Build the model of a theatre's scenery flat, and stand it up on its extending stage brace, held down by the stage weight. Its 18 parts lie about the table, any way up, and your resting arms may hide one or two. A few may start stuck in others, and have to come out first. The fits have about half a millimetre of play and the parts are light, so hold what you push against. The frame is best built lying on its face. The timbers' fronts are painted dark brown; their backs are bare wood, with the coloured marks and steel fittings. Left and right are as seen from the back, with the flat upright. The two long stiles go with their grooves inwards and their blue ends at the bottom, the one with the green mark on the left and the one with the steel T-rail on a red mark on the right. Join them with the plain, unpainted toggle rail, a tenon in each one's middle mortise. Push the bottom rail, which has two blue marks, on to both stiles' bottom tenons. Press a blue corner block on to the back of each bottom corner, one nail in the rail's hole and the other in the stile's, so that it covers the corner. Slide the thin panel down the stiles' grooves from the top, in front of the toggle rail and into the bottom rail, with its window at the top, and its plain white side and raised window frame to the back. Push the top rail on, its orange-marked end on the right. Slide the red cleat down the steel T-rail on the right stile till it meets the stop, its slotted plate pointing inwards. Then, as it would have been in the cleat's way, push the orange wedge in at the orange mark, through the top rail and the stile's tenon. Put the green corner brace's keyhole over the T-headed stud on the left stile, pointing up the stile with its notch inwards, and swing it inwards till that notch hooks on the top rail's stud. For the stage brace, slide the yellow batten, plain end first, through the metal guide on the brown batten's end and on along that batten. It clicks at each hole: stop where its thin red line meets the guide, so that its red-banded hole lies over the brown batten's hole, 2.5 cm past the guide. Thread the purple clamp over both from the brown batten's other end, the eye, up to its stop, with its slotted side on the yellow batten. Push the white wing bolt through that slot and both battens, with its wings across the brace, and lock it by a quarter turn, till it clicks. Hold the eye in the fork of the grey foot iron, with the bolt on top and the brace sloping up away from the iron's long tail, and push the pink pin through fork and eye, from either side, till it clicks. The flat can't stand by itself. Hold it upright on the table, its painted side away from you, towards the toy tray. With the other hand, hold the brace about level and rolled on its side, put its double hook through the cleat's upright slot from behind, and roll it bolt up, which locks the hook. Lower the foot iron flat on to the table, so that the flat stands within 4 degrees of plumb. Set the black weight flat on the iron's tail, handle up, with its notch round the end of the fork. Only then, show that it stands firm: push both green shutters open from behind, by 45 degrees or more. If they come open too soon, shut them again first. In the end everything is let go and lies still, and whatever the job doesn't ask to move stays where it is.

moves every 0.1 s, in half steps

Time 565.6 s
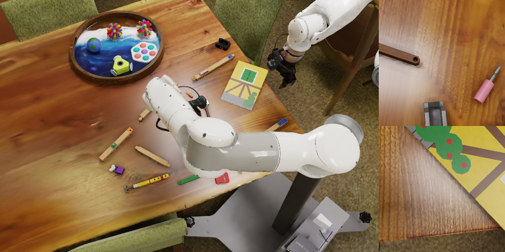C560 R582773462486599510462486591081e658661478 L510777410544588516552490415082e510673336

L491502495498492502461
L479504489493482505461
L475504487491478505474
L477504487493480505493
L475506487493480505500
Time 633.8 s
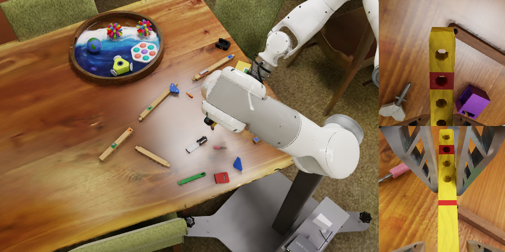C560 R536780432446572457428487568025e629666477 L530780425510595529428487568012e521648351

R494498497
R496496498
R496498498
hold
hold
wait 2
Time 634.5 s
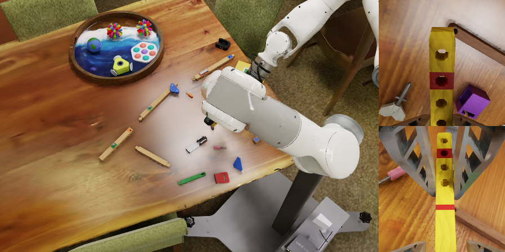C560 R536780431445572457428487568025e628666477 L530780425510595529428487568012e521648351

R500500500500500500475
R500500500500500500475
R500500500500500500488
R500500500500500500489
R500500500500500500488
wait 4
L500500500500500500514
L500500502500500500509
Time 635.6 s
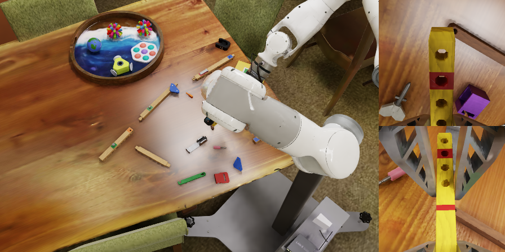C560 R536780431445572457428487568012e628666477 L530780425510595529428487568017e522647350

L497476494500500500507
L493452487
L490440483
L490444479
L493468487
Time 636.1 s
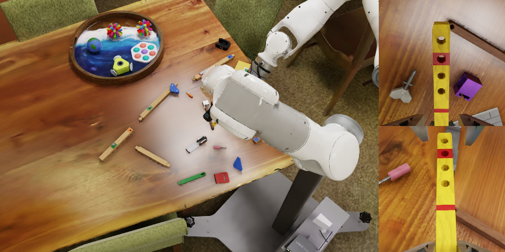C560 R536780431445572457428487568012e628666477 L529768423511595530429487569021e525641343

L497492496
L500502496
hold
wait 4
R499492510 L498494498500494498500
R496486520 L496490498500490496500
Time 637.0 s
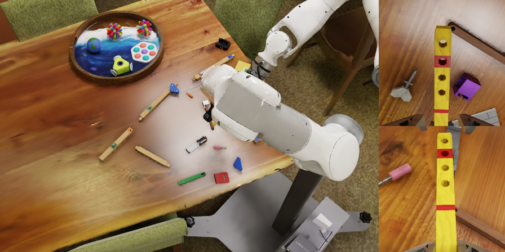C560 R536779432446572456428487568012e629666477 L529767422511595530426487566021e526641342

R493482527 L496488498500488496500
R495482526 L498488496500488498500
R495480526 L500488496500488498500
R495480526 L500496498500488496507
R493482527 L498502500500486496507
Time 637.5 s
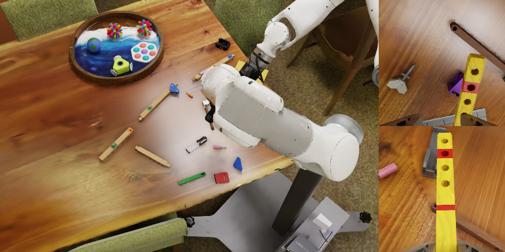C560 R534774438446572456428487568012e631664477 L528765421510594531419489557025e527640338

R495482526 L498504500500484496500
R495482526 L502504500500486496500
R495480526 L502506498500486496500
R496488518 L502504498500492496500
R496488518 L502504498500492496500
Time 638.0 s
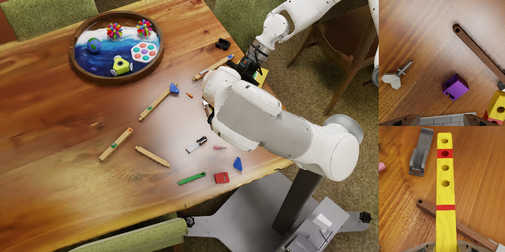C560 R533771443446572457428487568012e633663477 L528765421509594533412492547027e526641337

R496484520 L500504500500488496500
R493480527 L500506498498486496500
R493480525 L502506498498486496500
R493482523 L502506500500486496500
R496486516 L502504502500492498500
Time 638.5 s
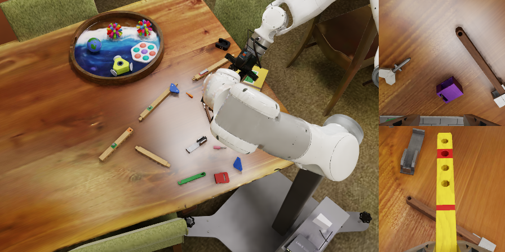C560 R532767448446572457428487568012e634662477 L528766421508594534407495536027e525642336

R497492508 L502504500501482494500
L500506502501468490500
L502510500501464488500
L502510500501466488500
L504508500503466488500
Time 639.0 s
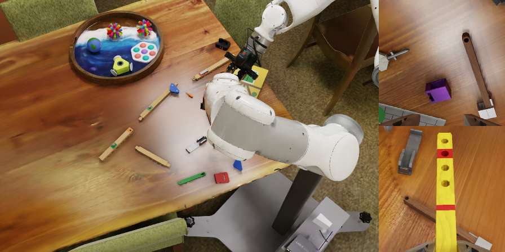C560 R532766449446572457428487568012e634661477 L527768421506593537401502511027e523644334

L502508502503464488500
L502510500502464486500
L502508500502466486500
L502508502504466486500
L502508502504464486500
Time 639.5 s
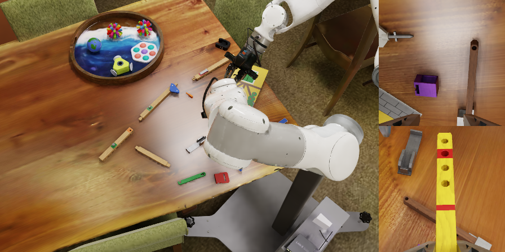C560 R532766449445572457428487568012e634661477 L527770421503591541404515475027e521648330

L502508500504464486500
L502508502504466486500
L502508502504466486500
L500508502504466486500
L502508500504466484500
